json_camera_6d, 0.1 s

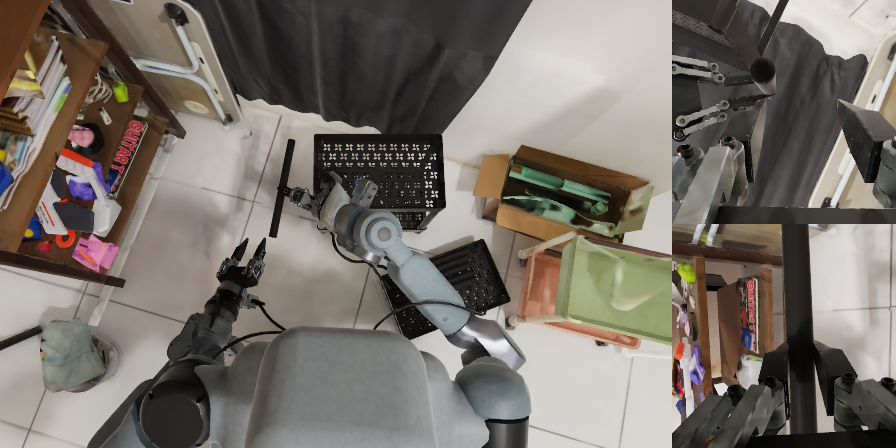R -124 -79 1132, -71 -32 63, 55 30 77, 17. L -183 41 1082, 26 -73 63, -91 4 42, 46. Camera 1445, 0 -22 -98
{"right": {"position": [-0.124, -0.079, 1.132], "rotation": [0.442, -0.896, 0.037, 0.554, 0.305, 0.775], "gripper": 0.017}, "left": {"position": [-0.183, 0.041, 1.082], "rotation": [0.332, 0.678, 0.656, -0.907, 0.037, 0.420], "gripper": 0.046}}

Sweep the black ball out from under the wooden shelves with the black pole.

{"right": {"position": [-0.134, -0.088, 1.140], "rotation": [0.436, -0.899, 0.046, 0.557, 0.310, 0.771], "gripper": 0.000}, "left": {"position": [-0.183, 0.041, 1.082], "rotation": [0.331, 0.678, 0.656, -0.907, 0.036, 0.420], "gripper": 0.045}}
